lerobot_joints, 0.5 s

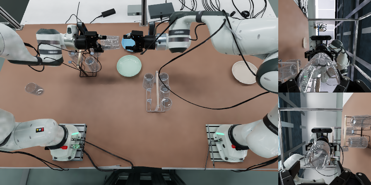R joints 28 29 16 -101 115 126 -51, 488 125 342, 1 100 0, 0 0 -100, 88. L joints 12 12 -16 -129 -88 92 51, 487 215 344, -5 -100 1, 0 1 100, 79. Camera -10 29 936, 32 2 -95, 0 -100 -2
{"right_j1.pos": 27.9, "right_j2.pos": 29.0, "right_j3.pos": 15.8, "right_j4.pos": -101.1, "right_j5.pos": 115.5, "right_j6.pos": 126.1, "right_j7.pos": -51.4, "right_grip.pos": 99, "left_j1.pos": 12.1, "left_j2.pos": 11.7, "left_j3.pos": -15.7, "left_j4.pos": -129.2, "left_j5.pos": -88.1, "left_j6.pos": 91.7, "left_j7.pos": 50.5, "left_grip.pos": 89}

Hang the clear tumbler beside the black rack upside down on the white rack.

{"right_j1.pos": 27.9, "right_j2.pos": 28.3, "right_j3.pos": 15.7, "right_j4.pos": -101.8, "right_j5.pos": 115.4, "right_j6.pos": 126.1, "right_j7.pos": -51.3, "right_grip.pos": 100, "left_j1.pos": 11.7, "left_j2.pos": 11.0, "left_j3.pos": -15.2, "left_j4.pos": -129.7, "left_j5.pos": -88.1, "left_j6.pos": 92.1, "left_j7.pos": 50.0, "left_grip.pos": 44}
